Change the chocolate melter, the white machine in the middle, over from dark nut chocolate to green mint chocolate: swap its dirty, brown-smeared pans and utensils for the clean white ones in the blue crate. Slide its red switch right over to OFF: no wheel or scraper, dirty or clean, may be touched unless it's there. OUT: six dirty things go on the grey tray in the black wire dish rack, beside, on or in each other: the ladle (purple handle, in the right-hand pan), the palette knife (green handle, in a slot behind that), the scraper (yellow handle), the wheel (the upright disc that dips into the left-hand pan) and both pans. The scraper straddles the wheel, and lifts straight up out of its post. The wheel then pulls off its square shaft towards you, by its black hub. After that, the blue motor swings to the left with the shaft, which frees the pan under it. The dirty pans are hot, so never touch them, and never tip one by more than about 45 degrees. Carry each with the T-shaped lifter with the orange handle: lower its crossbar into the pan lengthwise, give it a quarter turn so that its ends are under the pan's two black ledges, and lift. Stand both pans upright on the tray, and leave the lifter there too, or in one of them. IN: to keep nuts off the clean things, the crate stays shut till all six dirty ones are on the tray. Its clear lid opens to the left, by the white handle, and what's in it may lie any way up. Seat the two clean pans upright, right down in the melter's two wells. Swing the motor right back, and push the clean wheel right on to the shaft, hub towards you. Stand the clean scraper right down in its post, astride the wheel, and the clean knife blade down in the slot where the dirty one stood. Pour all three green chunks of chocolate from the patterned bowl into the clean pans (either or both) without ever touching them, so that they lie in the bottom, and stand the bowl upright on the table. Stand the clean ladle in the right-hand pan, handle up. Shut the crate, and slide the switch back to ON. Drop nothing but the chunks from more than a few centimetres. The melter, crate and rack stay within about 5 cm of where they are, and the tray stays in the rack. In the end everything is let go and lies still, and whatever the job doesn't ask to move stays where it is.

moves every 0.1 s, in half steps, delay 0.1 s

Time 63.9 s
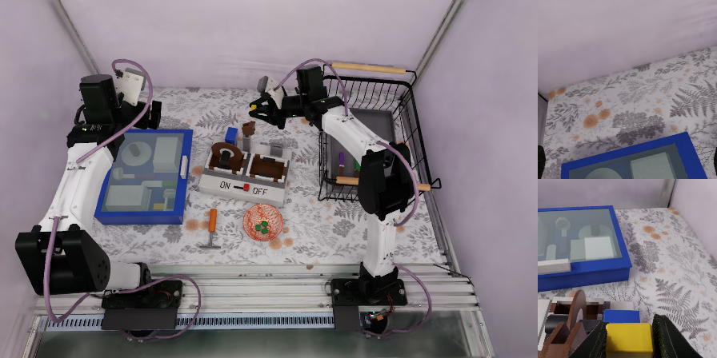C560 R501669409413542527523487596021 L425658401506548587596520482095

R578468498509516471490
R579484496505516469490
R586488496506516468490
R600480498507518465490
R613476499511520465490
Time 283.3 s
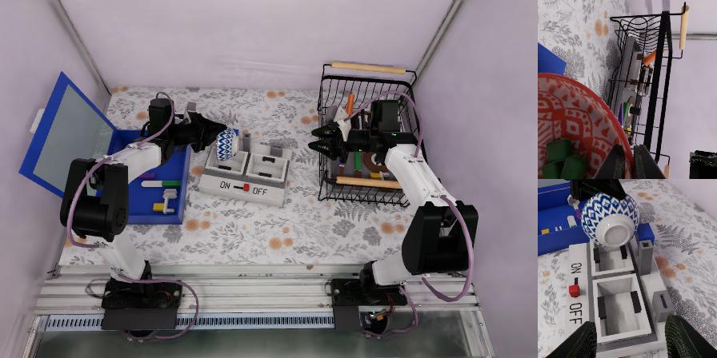C560 R536672381415542532536502593037 L476686402584528547525404512007

L488494484496512464495
L485496483496512464495
L485494483497510465495
L483494483498510467495
L481494481498510467495
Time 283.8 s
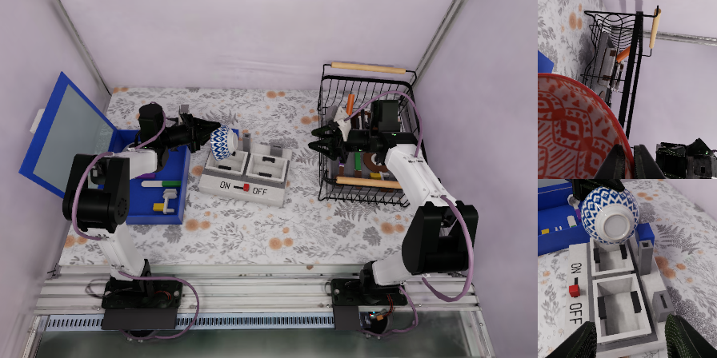C560 R536672381415542532536502593037 L472686403588512545506401515007

L480496483498510467495
L480498480499510468495
L487498479499508476495
L492502479497506482495
L493506480496506488495
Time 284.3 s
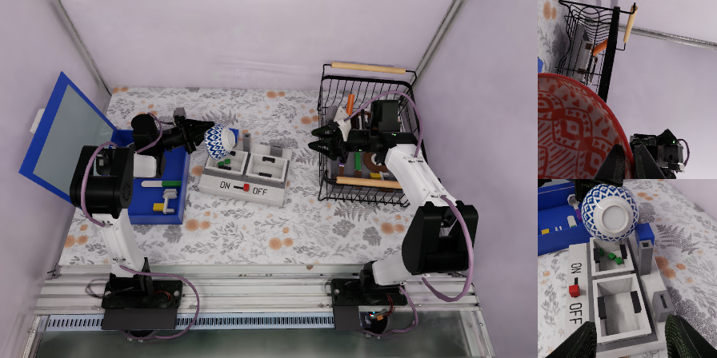C560 R536672381415542532536502593037 L468686404590497543490402516007

L493514480495506489495
L491526484490504490495
L489530485488502491495
L494524485490502493495
L497516482494502495495
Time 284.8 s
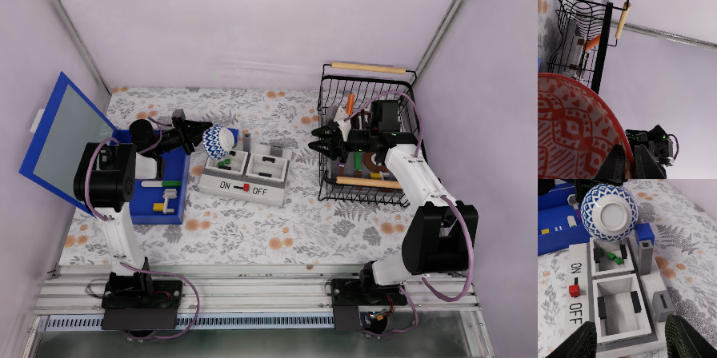C560 R536672381415542532536502593037 L467687403590493542485403517007

L498514484495502496495
L498516484493502498495
L499520486492502499495
L499520486492500499495
L499518488493500500495
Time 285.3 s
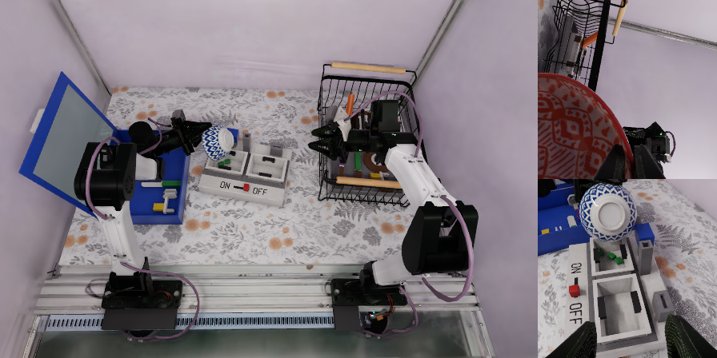C560 R536672381415542532536502593037 L467687402591492541484403518007

L500512493
L499504498
hold
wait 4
L515508494496502515495
L530516490494502532495
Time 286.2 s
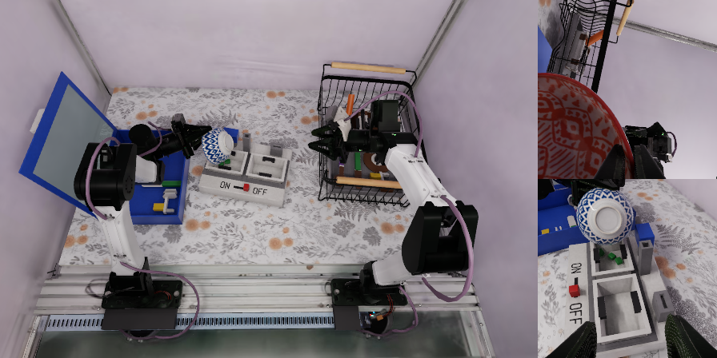C560 R536672381415542532536502593037 L466691401591496542486404522007

L539496486498502541495
L544462482510504545495
L543440491514504539495
L535430504515504531495
L528440501514500532495
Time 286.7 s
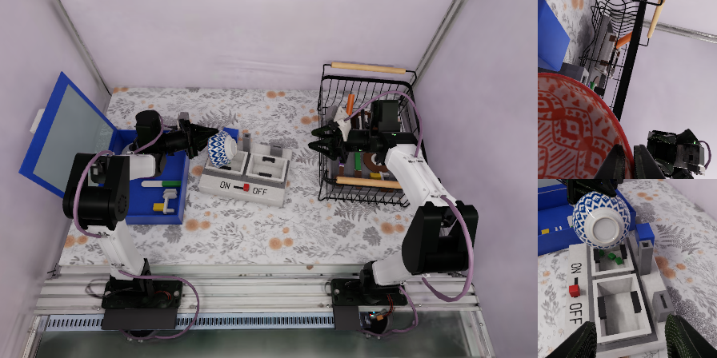C560 R536672381415542532536502593037 L472687400590514541506402521007

L527448490515500534495
L536454471517500540495
L542452459521502542495
L544456452522504543495
L540462450524504542495
